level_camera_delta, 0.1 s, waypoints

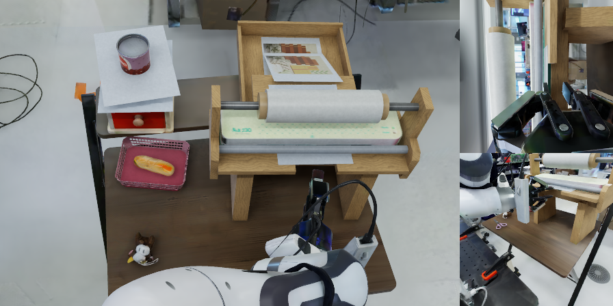R 221 870 501, 18 7 98, 1 100 -8, 29. Camera 1093, 5 84 54, 100 -6 0

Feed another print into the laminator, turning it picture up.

R501495501499506473471
